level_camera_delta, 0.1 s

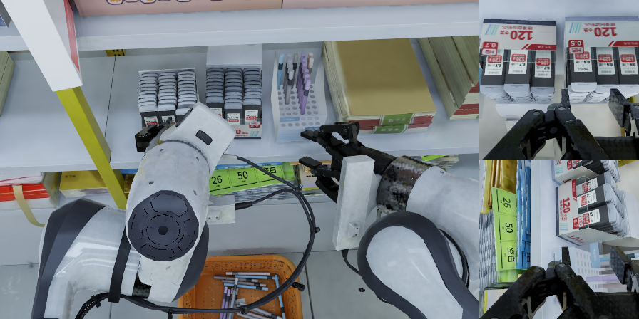R 117 611 400, -62 44 65, 0 -83 55, 46. L -94 584 432, -7 59 80, -100 0 -8, 45. Camera 718, 0 85 52, 100 0 0

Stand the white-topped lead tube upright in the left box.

R500500500500500500499 L499469487487500500501
